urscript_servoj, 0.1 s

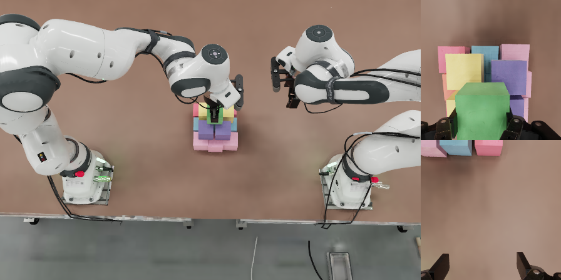R joints 35 -28 11 -162 7 135 -51, 246 -278 177, 0 0 -100, 100 2 0, 85. L joints -60 8 -13 -125 3 133 16, 174 6 173, 0 0 -100, -100 0 0, 55. Camera -311 4 1156, 35 1 -94, 2 -100 -1
servoj([0.6076, -0.4877, 0.1908, -2.8221, 0.1246, 2.3559, -0.8843]) # right
rq_move(1) # right
servoj([-1.0443, 0.1341, -0.2248, -2.1832, 0.0444, 2.3279, 0.2794]) # left
rq_move(92) # left

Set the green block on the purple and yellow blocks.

servoj([-1.0446, 0.1692, -0.2243, -2.1610, 0.0458, 2.3331, 0.2833]) # left
rq_move(127) # left
